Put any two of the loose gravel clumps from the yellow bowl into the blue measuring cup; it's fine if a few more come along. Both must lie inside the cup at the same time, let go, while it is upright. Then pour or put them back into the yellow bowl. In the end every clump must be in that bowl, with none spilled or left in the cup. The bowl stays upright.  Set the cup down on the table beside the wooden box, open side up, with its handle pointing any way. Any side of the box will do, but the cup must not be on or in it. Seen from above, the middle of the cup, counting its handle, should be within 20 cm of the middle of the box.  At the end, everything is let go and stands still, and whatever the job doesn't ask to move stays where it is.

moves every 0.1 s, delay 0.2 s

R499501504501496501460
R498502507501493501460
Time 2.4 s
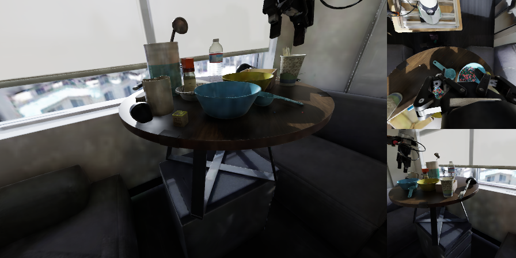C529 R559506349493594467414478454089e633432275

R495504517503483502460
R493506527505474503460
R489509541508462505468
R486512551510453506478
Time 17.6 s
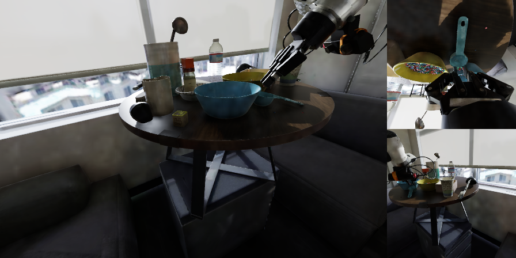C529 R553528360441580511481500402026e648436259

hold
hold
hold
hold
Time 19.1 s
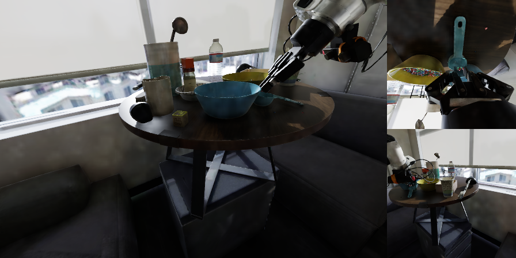C529 R552533359441580512479499402026e648435261

R499504504501497499516
R499503504501497500516
R499503504501497500516
R499503504501498500509
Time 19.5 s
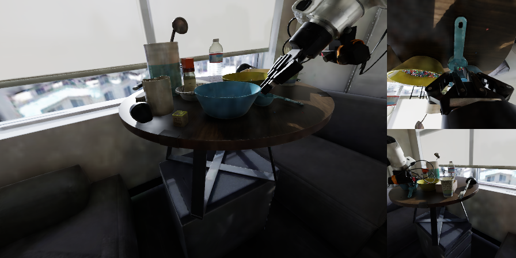C529 R552534359441580512479499402038e648435262

R498503504
R498502503
R498501504
R498499503
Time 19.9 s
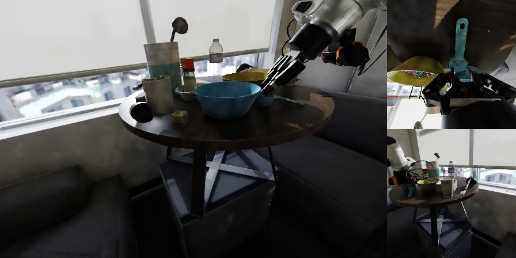C529 R553535359441580511481499402042e648435263

R498499503
R499499501
hold
hold
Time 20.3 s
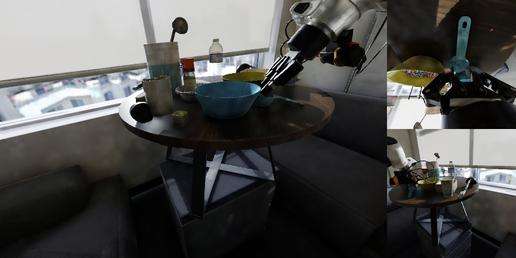C529 R552535360441580511481500402042e647434263

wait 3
R504500499
R507501498
R517503496
R527506493500499500500
R533509490
R536511487
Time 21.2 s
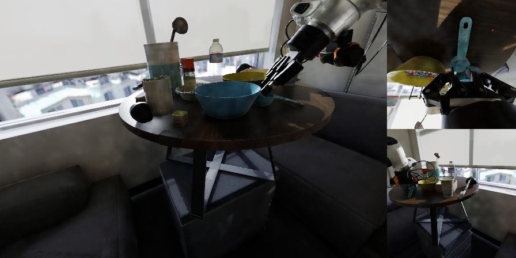C529 R554535361441580512480500402042e647435263

R532513484
R526513484
R518512486
R512512488
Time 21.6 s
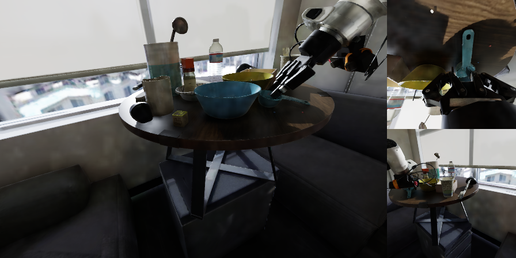C529 R561539361441579512480500402042e650435262

R508509491
R506508491
R506508491
R506508491
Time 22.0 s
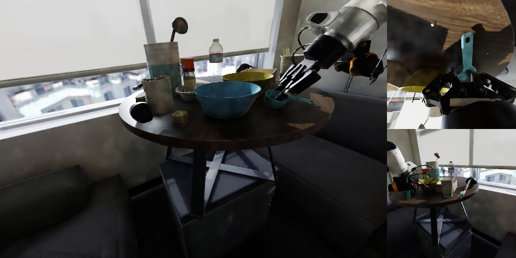C529 R563541360440579512481500402042e650436261

R506508491500499499460
R506508491500499499460
R506508492500499499461
R506509493499499499471
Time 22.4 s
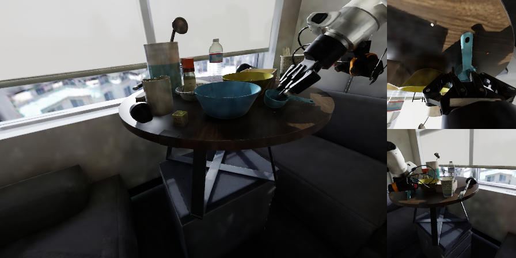C529 R563540360440579512481500402029e651436261

R506510492499499498479
R506510492499499498479
R506510492499499498479
R506510492
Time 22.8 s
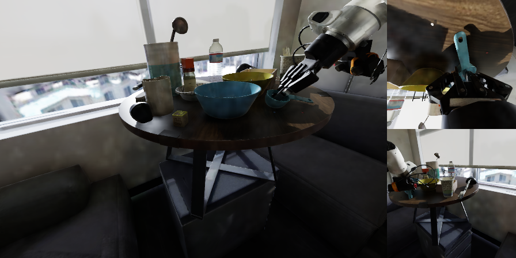C529 R563540360440579512481501402020e651436260

R506510492
R506510492
R506510492
R507508492
R508506491
R512497490
R515488488e504508470
R517485488e505509467
R517485488498499498482
R513490489498500498483
R509494490498500498483
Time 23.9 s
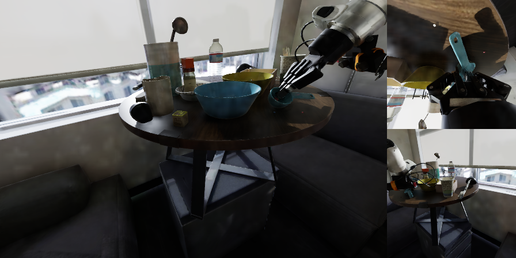C529 R565537359439578512482501402017e652437257

R506496491498500497484
R505497491498500497490
R505497492498501497490
R505497493498501498490
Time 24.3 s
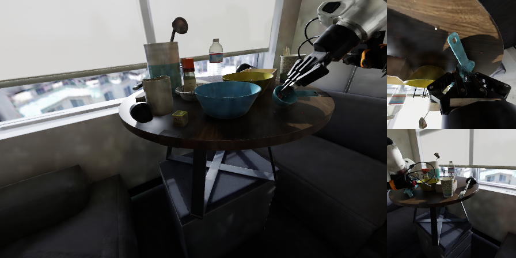C529 R566536359439579512483501402016e653438254

R504497494
R503497495
R502498497
hold
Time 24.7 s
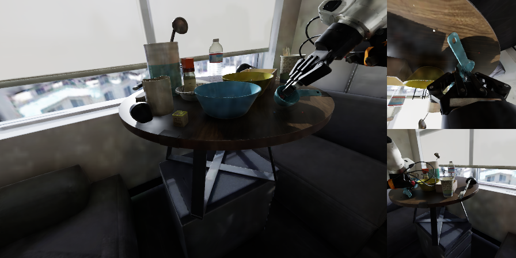C529 R568535357441580511482500402016e653438252

hold
hold
R499501501
R499501501
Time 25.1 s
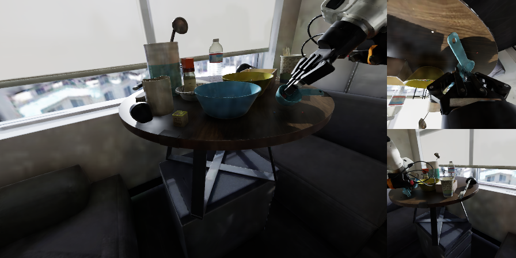C529 R568535356441580511482500402016e653439251

R499501501
R499501501
R499501501
R499501501
R499501501
R499501501
R499501501
R499501501
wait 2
R499500502
R499499502
R499499502
R499499502
R499499502498500500490
R499499502496500500490
R499501502489499499490
R499502502482499499490
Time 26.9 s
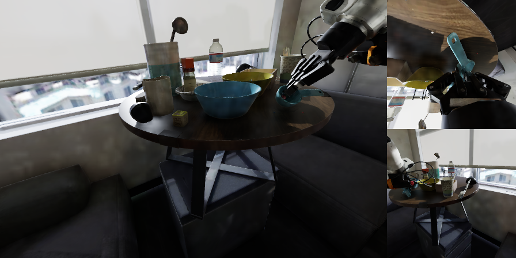C529 R568535357441580510482499402016e652438252

R501504504476500499490
R504505507472500498490
R504507508471500497490
R504507509471500496490
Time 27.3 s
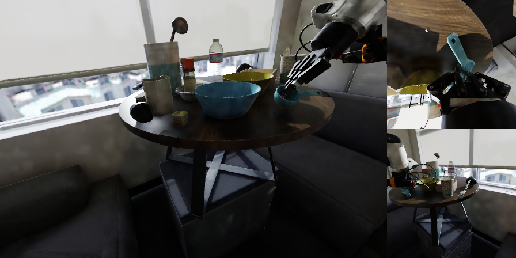C529 R566535355440580491483477404016e647435261

R504508509473500496490
R503507508475500496490
R504508506482500497490
R504509505488500498490
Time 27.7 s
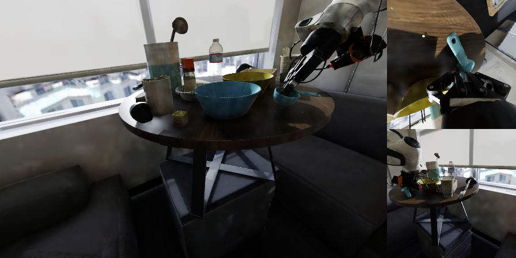C529 R566537356442577472483456412016e641433272

R504508502492500499490
R503505500495500500490
R503503499497501500490
R503503499
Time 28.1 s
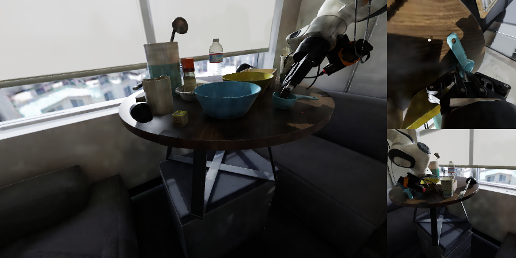C529 R566540358444575465483448416016e636433280

R503503499
R503503499
R503503499498501500514
R503503499498501500514
R503503499498501500514
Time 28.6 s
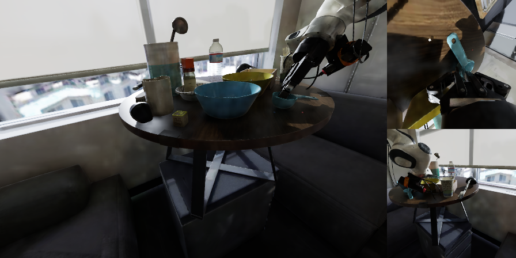C529 R566540358444575465483448416016e636433281

R502502499498501500506
hold
hold
hold
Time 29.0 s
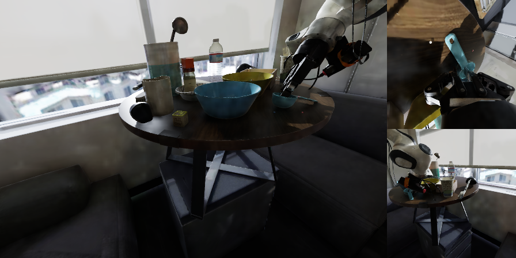C529 R567541358444575464482447417030e636433281

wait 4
R501498499
R502496500
R505489501
R507483502
R509476504502499500500
R511470505503498500500
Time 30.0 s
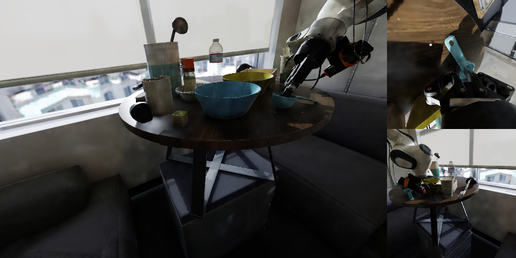C529 R568540358443574463482445418030e636433281

R513470503508495501514
R514473500512492502514
R515480495520487504511
R516485490526483506500
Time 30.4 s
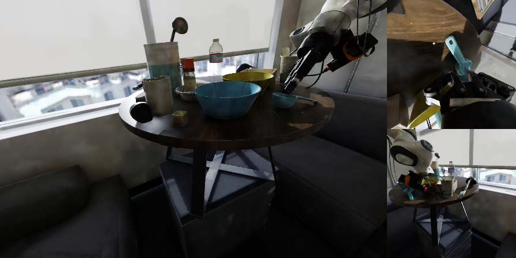C529 R571535360443574465484448416042e638433279

R517491488530481507500
R518494487533480508500
R518495487533481508500
R517495487532482508500
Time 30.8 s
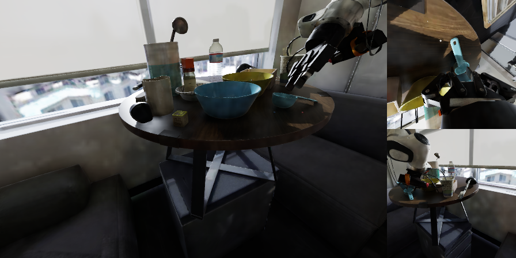C529 R575533359444578472502467406044e642433272

R513495489527486506500
R510494491522489505500
R507494494516493503500
R505495497512495502500
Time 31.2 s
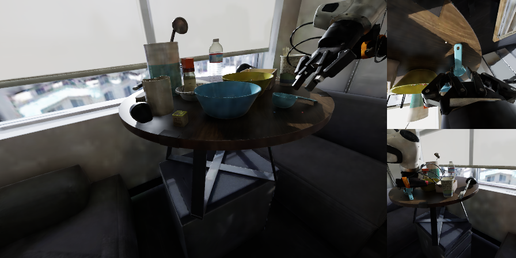C529 R578533356442579481518490402044e648435263

R504496499509497501500
R503496501507498500500
R503496502507498500500
R503496502507499500500
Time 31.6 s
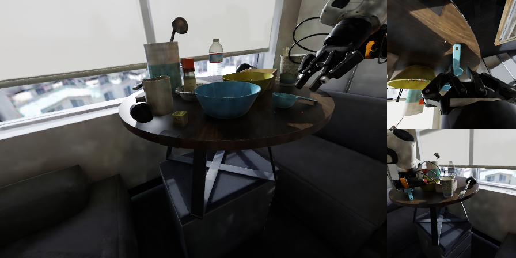C529 R579533355441579483520494402044e651436259

R502496500506499500500
R500497499504499500500
R499498498
R498499499
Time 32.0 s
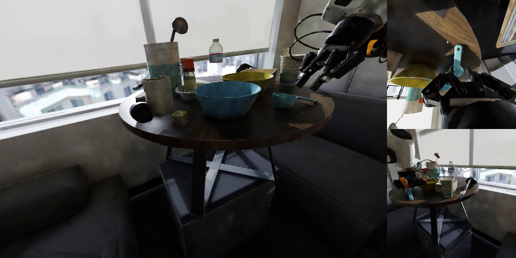C529 R580532356441580487521499402044e652436258

hold
hold
R500501501
R500501502
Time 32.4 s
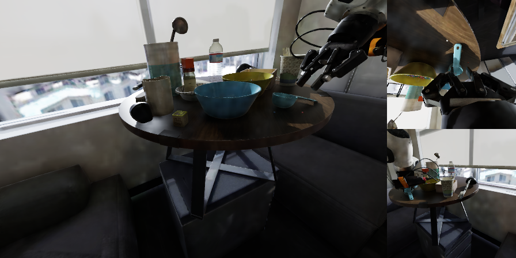C529 R580532355441580487522501402044e653437256

R500501502
R500501502
R500501502
R500501502
R500501502
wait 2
R500499502
R500498502
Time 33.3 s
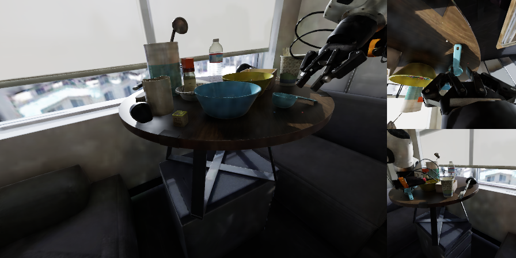C529 R580533355442580487522500402044e652437257

R500498501
hold
hold
hold
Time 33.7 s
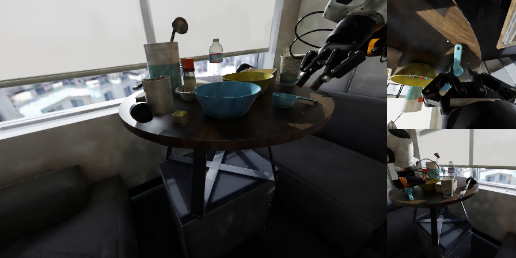C529 R580532356442580487522501402044e652437257

hold
R499502499
R499505500
R497511500
R495517501
R494521502500501501500
R493522502
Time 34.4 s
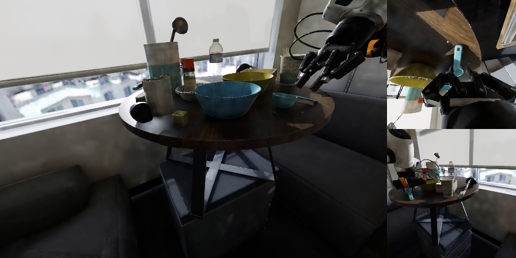C529 R580534356442581487522500402044e652436259

R492521500
R492519499
R493515498501500503500
R494511498501500503500
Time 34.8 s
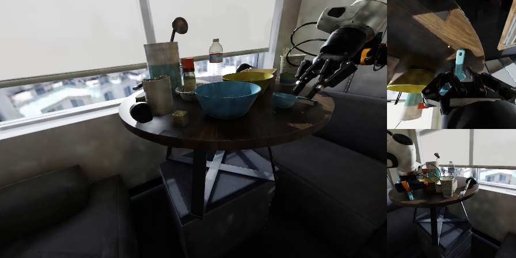C529 R579540357443581486521498402044e650435262

R495507498502500503500
R496504499502500503500
R496502498502500503460
R496502498502500503460
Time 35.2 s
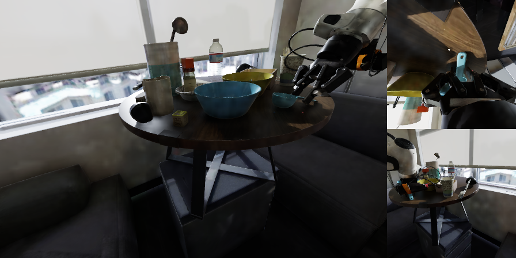C529 R578542357444581486521498402044e649435264

R496502498502500503460
R496502498502500503470
R497502497501500503478
R499502497501500502478
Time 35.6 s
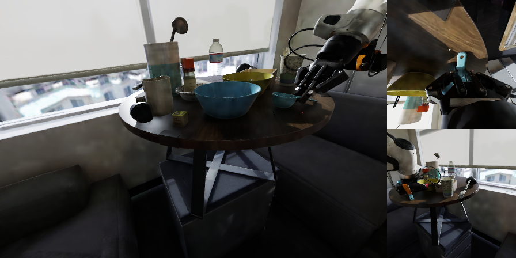C529 R577542357443581487521499402022e649435264

R500502497501500501478
R501502497
R501502496
R501502496
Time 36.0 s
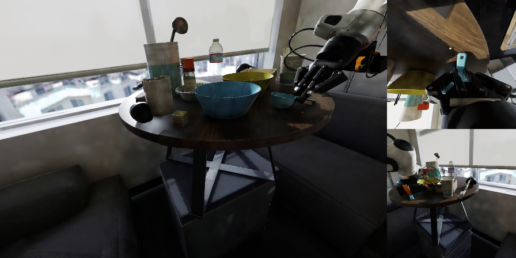C529 R577542357441580488521500402022e649435264

R501502497
R501500497
R501497497
R500487498
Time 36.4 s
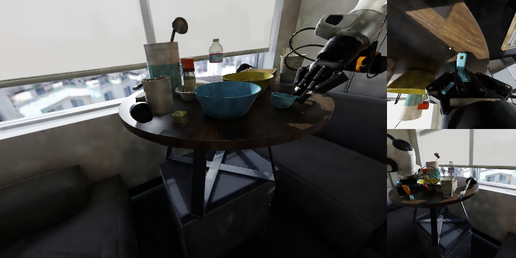C529 R577542357441580488521501402022e650435263

R500477499
R499473500
R499470500
R501474500
R502480500497500498490
R504485500497499497490
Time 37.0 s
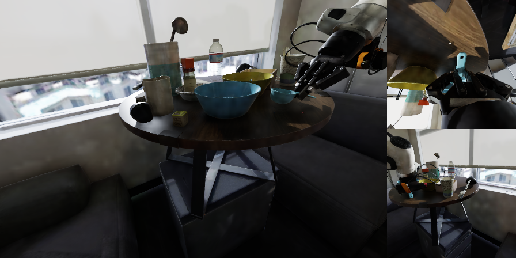C529 R576538357439579490521503402022e651436261

R504488500497499497490
R504489501497500497490
R505489501497500497490
R504491501498500497490
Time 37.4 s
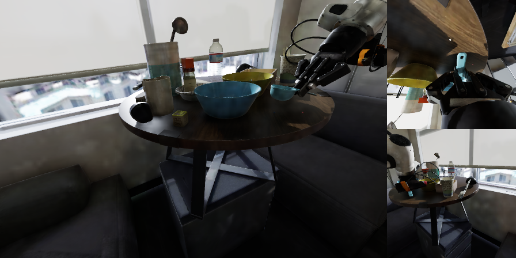C529 R576536356439579489521502402022e652436260

R503494501
R501497500
hold
hold
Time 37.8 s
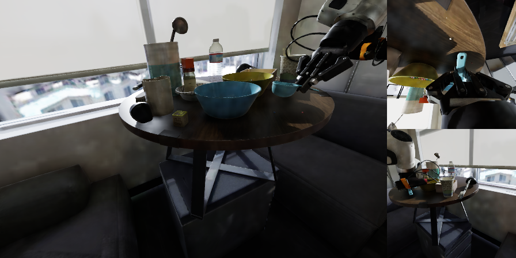C529 R577534357441580488521500402022e651436260

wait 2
R500498502500499499490
R499494504500498498490
R498482512501495493490
R496472520502493490490
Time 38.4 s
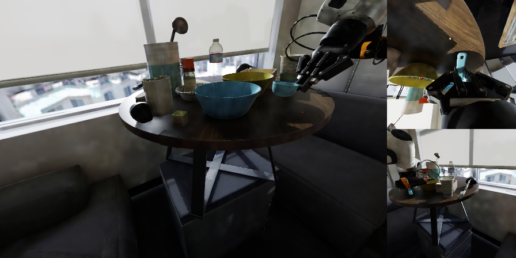C529 R577533357442580487522500402022e651436260

R491462534504489483490
R487459546505486479490
R481465559508483474490
R476474569510481471490
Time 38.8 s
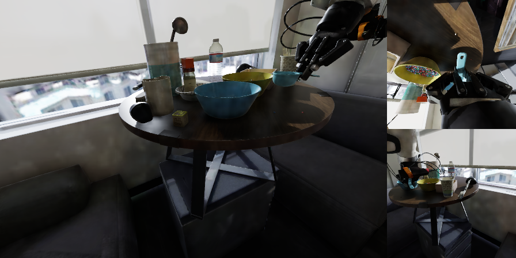C529 R577522362455588486531501405022e647435263

R470484574511480469490
R466489575512480468490
R465493567515482467490
R466494559517484466490
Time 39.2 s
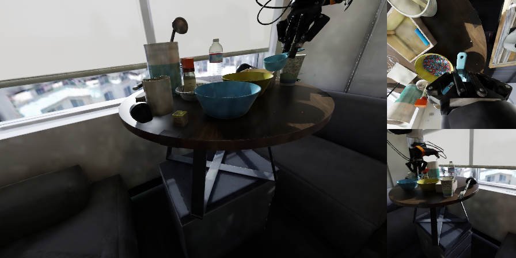C529 R573513380487599495549502413022e636433276

R466495544521486465490
R466494532525488465490
R467496521526489466490
R469498514526491467490
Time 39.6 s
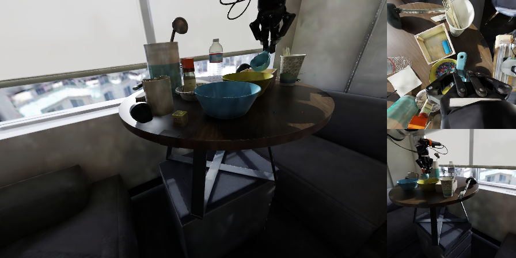C529 R566510395524595518561500421022e623434287

R473501507524493470490
R475505504524495471490
R477508499523497473490
R478511494522498474490
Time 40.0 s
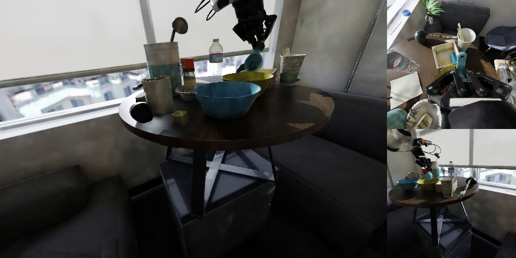C529 R560506397551573546567500426022e615436290

R479513490523498474490
R479514488524499473490
R481514488521499475490
R482515489519499477490
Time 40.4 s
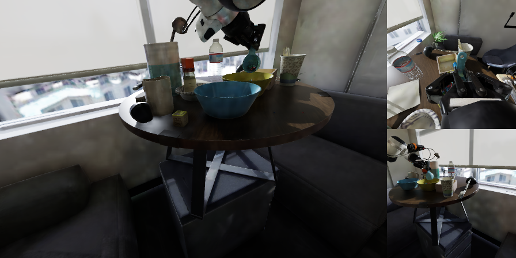C529 R555506396567541562567501426022e605440293

R486514492513499483490
R489512495509499488490
R492510497504499493490
R493508498501499496490
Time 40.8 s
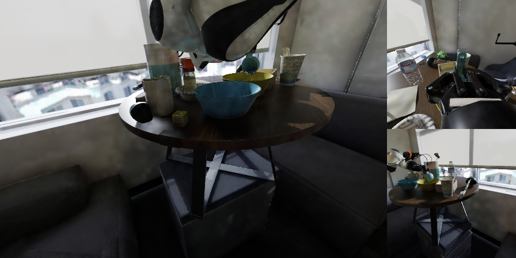C529 R552507393573516567568502426022e597444296

R494507498499499497490
R493508497498499498490
R494509497498499498490
R494509497498499498490
